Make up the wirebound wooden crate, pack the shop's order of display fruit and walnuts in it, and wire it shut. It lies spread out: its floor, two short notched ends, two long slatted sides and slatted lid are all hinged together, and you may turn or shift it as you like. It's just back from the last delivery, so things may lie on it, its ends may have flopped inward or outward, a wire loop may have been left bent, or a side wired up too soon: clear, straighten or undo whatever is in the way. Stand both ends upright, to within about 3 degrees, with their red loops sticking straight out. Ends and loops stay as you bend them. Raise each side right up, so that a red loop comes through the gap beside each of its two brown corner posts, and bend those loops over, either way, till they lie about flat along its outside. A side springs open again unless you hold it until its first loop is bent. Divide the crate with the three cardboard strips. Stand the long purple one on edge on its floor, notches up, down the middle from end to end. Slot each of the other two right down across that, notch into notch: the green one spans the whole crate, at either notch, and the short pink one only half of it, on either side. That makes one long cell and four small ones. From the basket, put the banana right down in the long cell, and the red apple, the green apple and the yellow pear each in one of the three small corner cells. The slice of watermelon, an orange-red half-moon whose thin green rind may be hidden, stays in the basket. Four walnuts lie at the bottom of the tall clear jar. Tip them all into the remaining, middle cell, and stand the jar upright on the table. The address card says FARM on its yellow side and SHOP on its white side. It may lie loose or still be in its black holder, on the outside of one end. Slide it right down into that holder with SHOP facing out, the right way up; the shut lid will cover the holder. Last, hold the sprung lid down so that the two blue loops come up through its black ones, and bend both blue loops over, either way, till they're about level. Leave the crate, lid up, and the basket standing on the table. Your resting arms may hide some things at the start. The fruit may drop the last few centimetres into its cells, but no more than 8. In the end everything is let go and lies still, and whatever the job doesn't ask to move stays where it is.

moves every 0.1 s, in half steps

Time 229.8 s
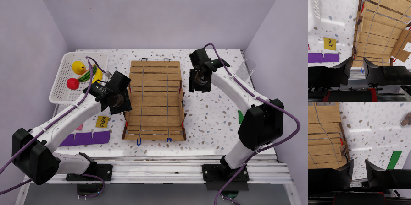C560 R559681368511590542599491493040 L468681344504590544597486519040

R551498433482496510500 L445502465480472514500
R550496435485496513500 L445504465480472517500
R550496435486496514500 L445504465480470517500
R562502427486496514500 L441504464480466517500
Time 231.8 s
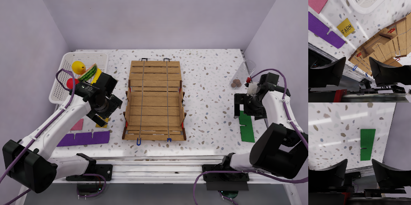C560 R613692337512596525599491486086 L454680337486594530558483580082

R538536468510496518500 L426538437472458523500
R529542476511492517500 L423538434472452523500
R509546489511490517500 L419544432472446523500
R495550497510490518500 L419544429472444523500
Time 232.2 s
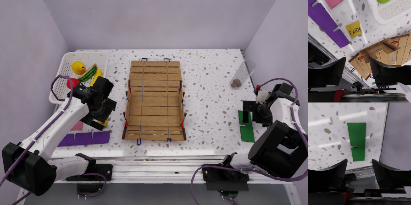C560 R622698331512596525599492485086 L449684334480595523538486591082

R484546506510492518500 L420548426472444523500
R478540508511494517500 L420548426472444523500
R478530508511496517500 L421550428472446526500
R475522508511496517500 L424552428472448526500
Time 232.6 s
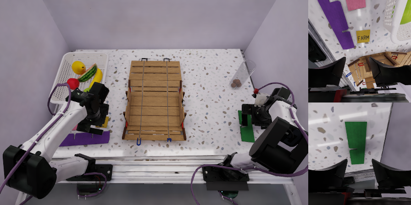C560 R623703331511596526599492487086 L443690330475596515511488599082

R475514508510496518500 L432554432474458525500
R472512508508498519500 L437552435472468523500
R470510505508498519500 L448538447476480521500
R469508503507498518500 L455532456477490519500
